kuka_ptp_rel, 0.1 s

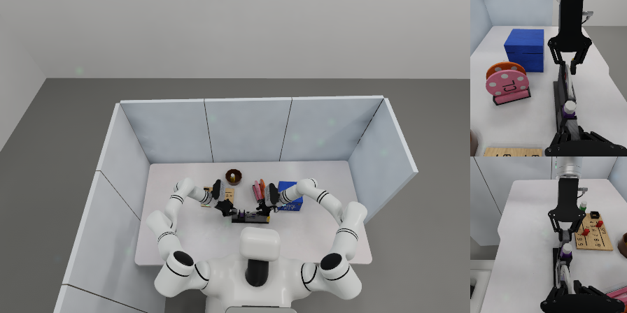R joints 52 88 -130 -64 -79 -59 113, 369 -38 115, 1 58 -81, 100 1 1, 17. L joints -45 -97 110 41 83 73 -87, 377 84 87, -1 -66 -75, -100 1 1, 16. Camera -181 45 1381, 57 3 -82, 2 -100 -2

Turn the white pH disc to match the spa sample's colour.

R: PTP_REL {A1 -1.46, A2 0.57, A3 1.30, A4 1.88, A5 1.78, A6 -0.76, A7 -3.36}
R: GRIP(18.3)
L: GRIP(0.0)
